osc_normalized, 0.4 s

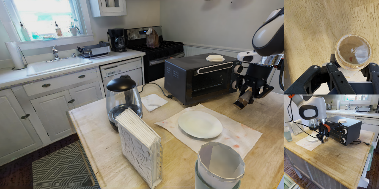R 436 -201 79, 6 3 -100, -94 33 -4, 43. Camera 297 484 422, 70 -53 -48, -62 -78 -6

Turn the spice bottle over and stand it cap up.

[-0.108, -0.076, -0.059, 0.681, -0.206, -0.093, 0.94]
